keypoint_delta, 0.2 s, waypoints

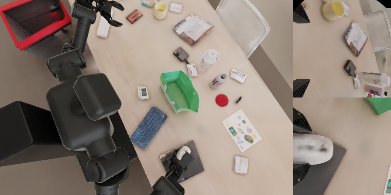R 216 1150 -65, 35 85 40, 75 0 -66, 63. L -139 997 790, 81 58 -3, -7 3 -100, 108. Camera 1215, 0 97 25, 100 0 0

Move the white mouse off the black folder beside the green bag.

R501499559502498483451499551
